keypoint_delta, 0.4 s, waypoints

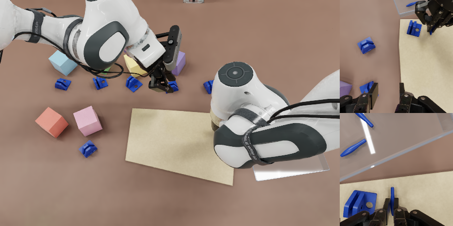R 112 853 347, 2 100 -1, -27 0 -96, 7. L -40 756 495, 37 93 -7, -18 0 -98, 36. Camera 876, -5 88 47, 100 5 0

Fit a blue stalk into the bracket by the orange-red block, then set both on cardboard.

R500503500492499494497499508 L502501503502499502501500493
